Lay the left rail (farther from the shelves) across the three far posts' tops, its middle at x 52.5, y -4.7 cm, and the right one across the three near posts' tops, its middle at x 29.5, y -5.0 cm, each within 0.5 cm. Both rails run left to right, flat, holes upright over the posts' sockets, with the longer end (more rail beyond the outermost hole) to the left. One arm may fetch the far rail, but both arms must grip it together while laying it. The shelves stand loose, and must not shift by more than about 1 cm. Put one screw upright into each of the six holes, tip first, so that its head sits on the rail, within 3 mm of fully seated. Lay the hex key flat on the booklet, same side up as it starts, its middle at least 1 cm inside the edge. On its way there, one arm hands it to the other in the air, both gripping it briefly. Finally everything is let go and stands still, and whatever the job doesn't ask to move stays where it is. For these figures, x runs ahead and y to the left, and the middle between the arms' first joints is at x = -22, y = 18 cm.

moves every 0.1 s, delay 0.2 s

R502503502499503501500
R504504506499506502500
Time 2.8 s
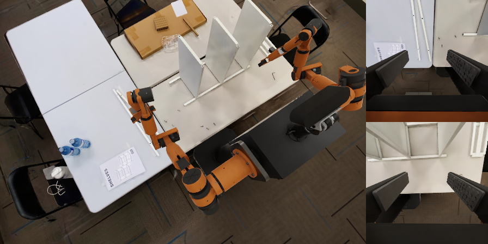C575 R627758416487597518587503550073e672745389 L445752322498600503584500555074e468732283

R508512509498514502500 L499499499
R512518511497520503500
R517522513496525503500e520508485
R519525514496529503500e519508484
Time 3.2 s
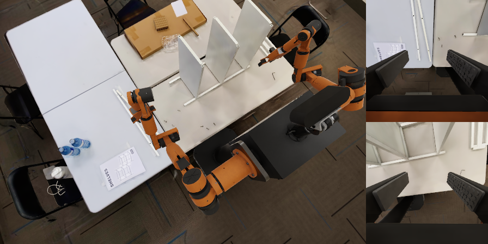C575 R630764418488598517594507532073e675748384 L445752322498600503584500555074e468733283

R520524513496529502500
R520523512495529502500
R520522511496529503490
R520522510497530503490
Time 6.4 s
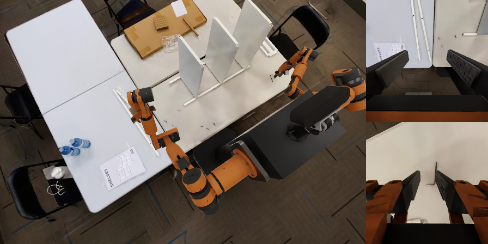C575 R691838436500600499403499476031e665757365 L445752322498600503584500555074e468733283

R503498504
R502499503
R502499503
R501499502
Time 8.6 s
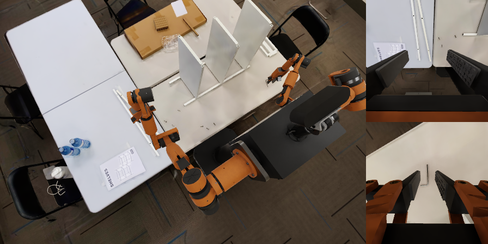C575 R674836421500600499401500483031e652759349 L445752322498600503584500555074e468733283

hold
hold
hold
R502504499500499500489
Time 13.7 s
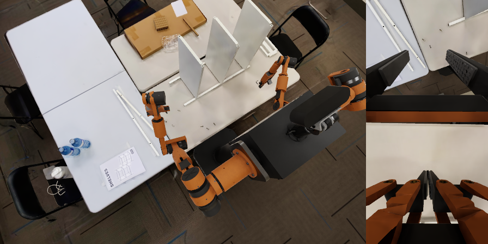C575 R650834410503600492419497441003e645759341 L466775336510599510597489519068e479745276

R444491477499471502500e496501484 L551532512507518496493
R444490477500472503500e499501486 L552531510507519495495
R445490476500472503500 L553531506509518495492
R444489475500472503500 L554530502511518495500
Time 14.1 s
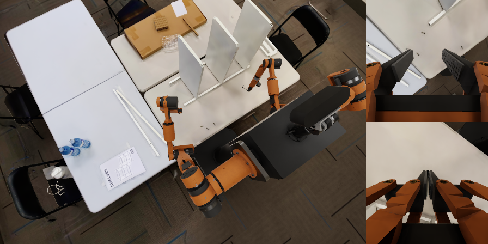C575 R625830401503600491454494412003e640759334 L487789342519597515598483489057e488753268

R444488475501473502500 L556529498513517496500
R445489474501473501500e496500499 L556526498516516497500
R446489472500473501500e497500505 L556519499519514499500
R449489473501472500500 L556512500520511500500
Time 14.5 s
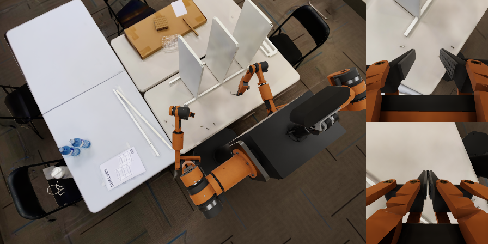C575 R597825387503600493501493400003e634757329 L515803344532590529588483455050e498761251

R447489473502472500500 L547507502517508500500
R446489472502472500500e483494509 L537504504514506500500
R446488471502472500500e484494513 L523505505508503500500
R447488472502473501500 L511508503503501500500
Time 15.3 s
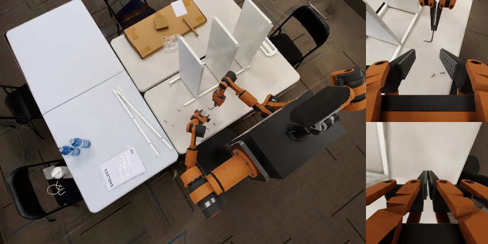C575 R553816361503600500573498432003e621751332 L538807347537578550580500440050e510765232

R481495485499494502500
R489497489499497501500
R495499495e499499510 Le494500501
R499500500e501501511 Le494500500
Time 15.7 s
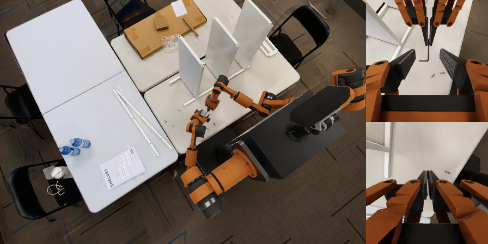C575 R544814355500600499580499440003e616749334 L538807347537578550580500440050e510765232

R500500502
hold
hold
hold
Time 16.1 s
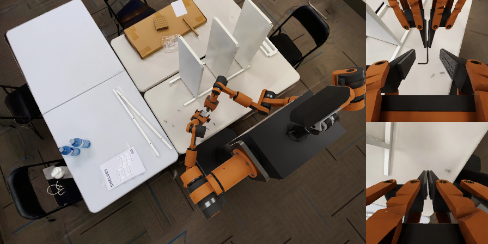C575 R543814354500600499581500441003e616749336 L538808347537578550580500440050e509765232

L501502503499500499486
L501505505499501499486
L501508504500501500478
L501510502500500500488
L501511500500500500483
L501511498500500500491
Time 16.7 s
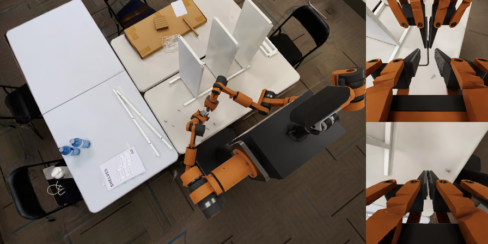C575 R543814354500600499581500441003e616749336 L539811348538578549580499440021e508765233

L500506499500500500488
L500501500500500500494
hold
hold
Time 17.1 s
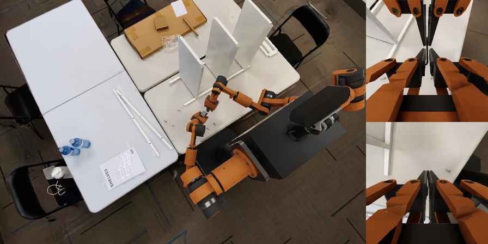C575 R543814354500600499580500441003e616749336 L539813348538578549580499440003e508765232

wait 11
R500500500500500500513
R500500500500500500513
R500500500500501500509
hold
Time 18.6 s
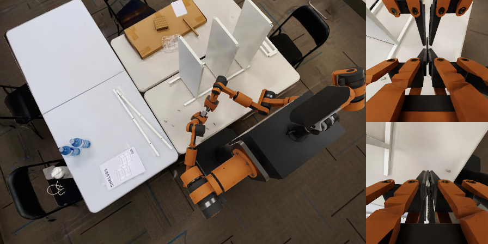C575 R543814354500600499581500441013e616749336 L539813348538578549580499439003e508765232

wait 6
R503497504 L496499495
R506493509 L493497490
R507481516501496501500 L482501484499499500500
R508471522503491502500e507501530 L472504478498498500500
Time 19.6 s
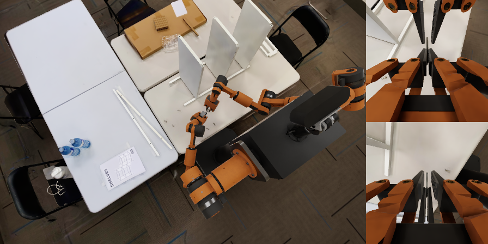C575 R545812355500600500580500440014e617749339 L538813346538578549580499440003e507765229

R507460524506482503500e508500539 L460513479496493500500
R507452524508474504500 L452521482494489499500
R507451521507473505500 L449522482494487498500
R506452519507473505500 L449522482495487498500
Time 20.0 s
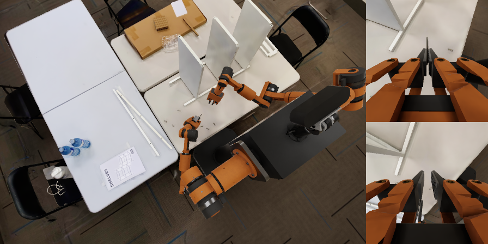C575 R547795365494600506593508465014e620748351 L521818338534581548585495448003e501764222

R506452518508472505509 L449520480496486499500
R505452517508472506509e508488541 L448518479497484499500
R506453517508473507511e509486541 L450517477498484499500
R506452518509473508507 L450515475499484499500
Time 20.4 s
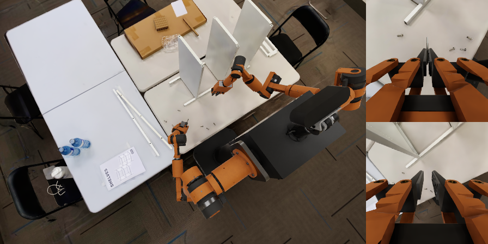C575 R550774372481598512598518509021e622745365 L499827329525583550594490469003e498762213

R506451518510474508509 L450513473499483500500
R507450518510474508506 L450511472499483500500
R508450519511474507509 L450509470500483501500
R508451519513474507507 L450507470500483502500
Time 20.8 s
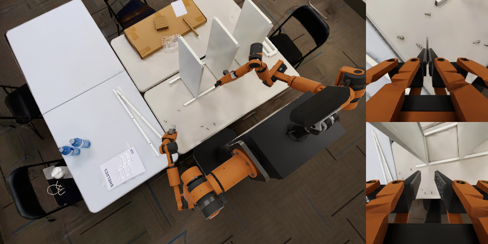C575 R553753380464592514582524551030e626738381 L476832318512584553599489494003e499760204

R509452519514475507509e508482525 L452506468500483502500
R510453519515476506506e507483521 L452504468500483503500
R509456519516477505509 L452504467499484503500
R510459521518478505507 L452503468499484503500
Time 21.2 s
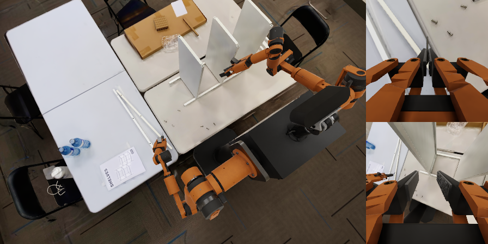C575 R556735387451586515556518581038e629731393 L457835306497584555598492517003e503758197

R509463523520479504509 L452502467499483503500
R508466524521480502507e513486516 L452502467500483502500
R507470526523482502509e512491511 L452501467500484502500
R505474528524484502507 L453501466500484502500
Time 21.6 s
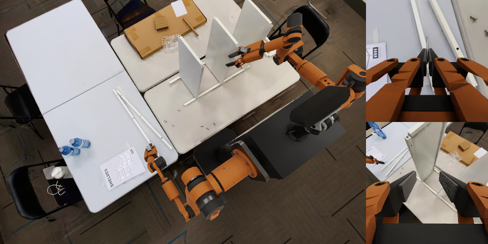C575 R560716398439576521520489597049e637721404 L433836290478584550590497544003e506757195

R504479533525487501500 L453502466500484502500
R503481536526489500500 L453502466500484502500e501503510
R502484539527491499500e524508502 L453502465501484502500e499503510
R502485542528492500500e525516495 L455502465502483502500
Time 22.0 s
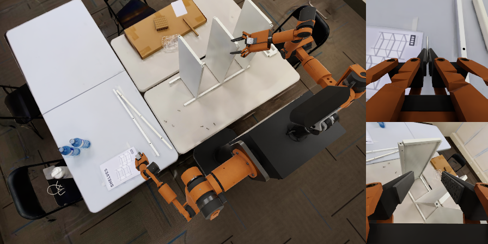C575 R562706411431564533499453588054e648719410 L412837274464583542576500565003e506757196

R503489541528494499500 L457503465502485503500
R504491542529497499500 L459504467502487503500
R504492538528498498500e534519489 L468507473502490502500
R506494535526498497500e530522485 L476509480502493502500
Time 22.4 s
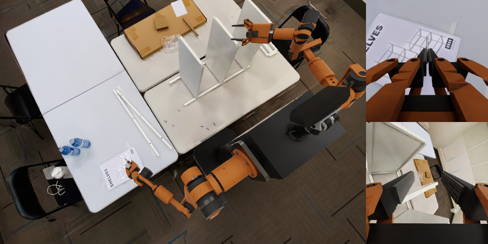C575 R562700427427548549491422562054e659723410 L396839260453581536561500579003e504758199

R504497526521499498500 L487510487501496502500
R503499520517500498500 L495509495
R500501514511499498500 L498505498
R498502510505500499500e501511491
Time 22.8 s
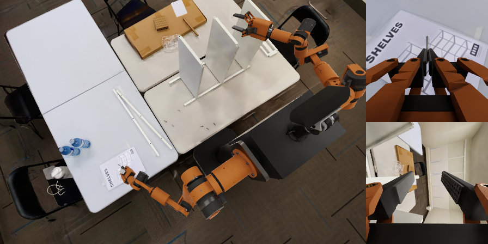C575 R563697442427528563486404526054e673730405 L387843252448579532553500585003e501758200

R498501505e495510492
hold
hold
hold
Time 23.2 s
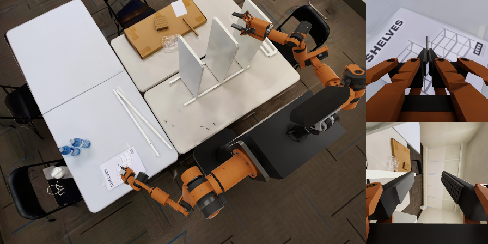C575 R562698444427526564485404522054e675733403 L387843252448579532553500585003e501758201

L500501500
L500502500
L500502500
L500502501
L500502501
L500502500
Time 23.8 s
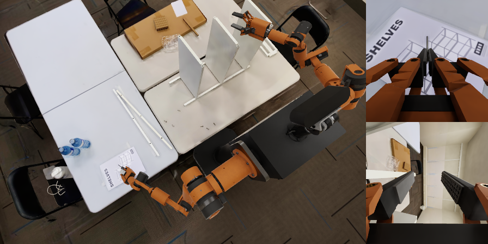C575 R562698444427526564485404522054e675733403 L387844252448579532553500585003e501758201

L500502500
L500502500
L500502500
L500502500
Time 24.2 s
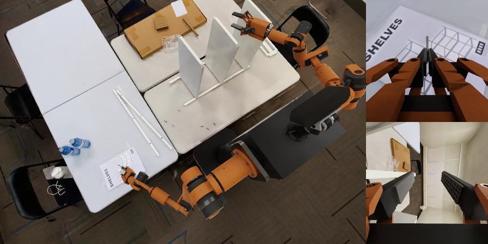C575 R562698444427526564485404522054e675733403 L387845252448579532553500585003e501758201

L500502500
L500502500
L500500500
L500500500
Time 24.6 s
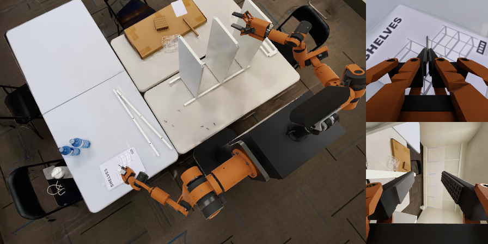C575 R562698444427526564485404522054e675733403 L386846252447579533553500585003e501758201

hold
hold
L500500500500500500514
L500500500500500500514
L500500500500500500510
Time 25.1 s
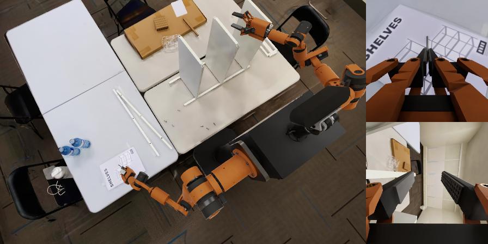C575 R562698444427526564485404522054e675733403 L386845252447578533553500585006e501758201

hold
hold
hold
hold
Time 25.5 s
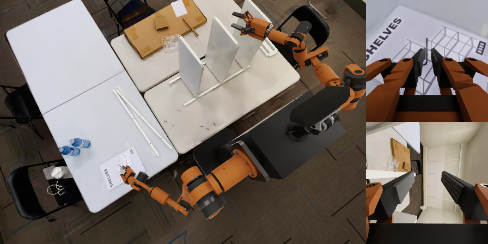C575 R562698444427526564485404522054e675733403 L386845252447578533553500585015e501758201

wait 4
L500494500
L500488500
L501478506
L502470512500502500500
L507481533501505500506
L512494551501507500506
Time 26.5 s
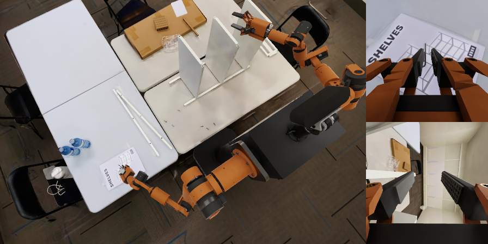C575 R562698444427526564485404522054e675733403 L387836255448578534554500584015e501758202

L514498557501507500512
L514499557501507501509
L515499557502507501512
L515498557502507501508
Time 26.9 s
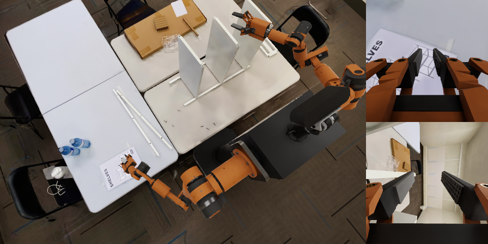C575 R562698444427526564485404522054e675733403 L392835278451578540563500578027e501760210

L515498557501507501512
L515498557501508500509
L516498556500508500508
L517499556500508500500
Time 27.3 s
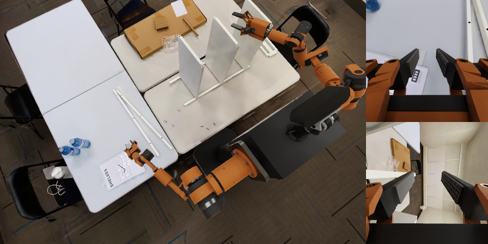C575 R562698444427526564485404522054e675733403 L398835299455577546570499571038e501762221

L518499554500507500500
L517498550500506501500
L513500541500505501500
L510503532500503501500
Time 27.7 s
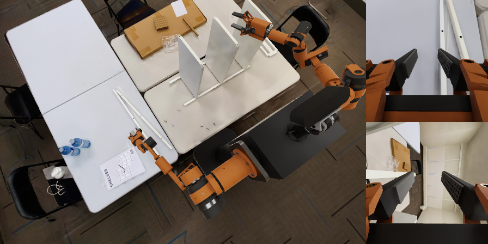C575 R562698444427526564485404522054e675733403 L406834325461577551579499562043e499763234

L507506519
L504508508
L501505503
hold
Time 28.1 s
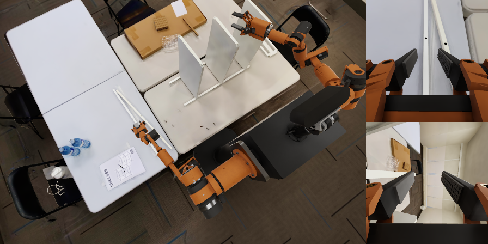C575 R562698444427526564485404522054e675733403 L409836335462576552581500559043e500762241

hold
hold
L495505502
L490509505
L490511505500500500493
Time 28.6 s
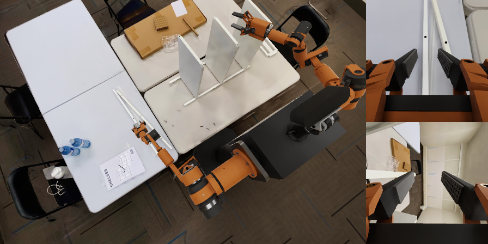C575 R562698444427526564485404522054e675733403 L409839335462577552581500559043e499762243

L492514505500500500493
L496513503500500500489
L498511501500500500495
L500509500500500500493
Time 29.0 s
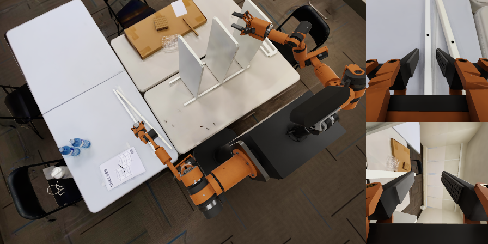C575 R562698444427526564485404522054e675733403 L406843337462577552580500560034e495761245

L500506500
L500503500500501500472
L500500500500501500474
L500500499500500500486
